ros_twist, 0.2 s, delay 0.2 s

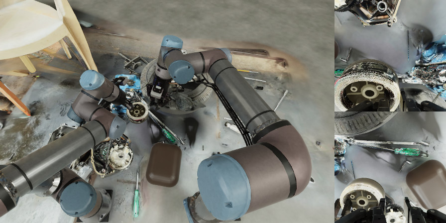R 383 25 294, -24 24 -94, -71 -71 0, 32. L 432 149 230, 29 -32 -90, 74 67 0, 19. Camera -112 -13 980, 56 -2 -83, -1 -100 2

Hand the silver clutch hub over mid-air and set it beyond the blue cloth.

right_twist: {linear: {x: -0.001, y: 0.002, z: -0.002}, angular: {x: 0.00, y: 0.00, z: 0.00}}
right_gripper: {position: 0.032}
left_twist: {linear: {x: 0.001, y: 0.000, z: 0.002}, angular: {x: 0.00, y: 0.00, z: 0.00}}
left_gripper: {position: 0.000}
